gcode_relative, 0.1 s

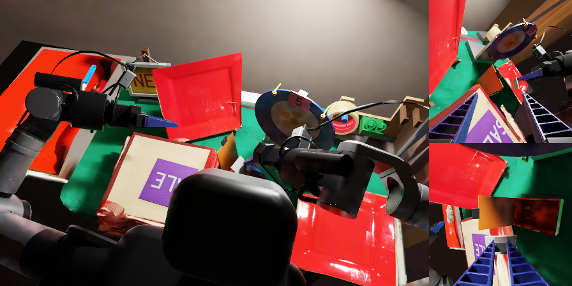R 337 -27 156, 44 58 -68, -17 -69 -70, 20. L 377 180 207, 31 -92 -26, -57 -40 72, 71. Camera -76 -40 843, 55 13 -83, 24 -97 0

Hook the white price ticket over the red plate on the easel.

T1 G91 G1 X-0.8 Y1.5 Z3.3 A0.1 B-2.6 C3.1 S0.0
T2 G91 G1 X-5.2 Y-9.4 Z0.2 A0.0 B-2.4 C-3.4 S72.0
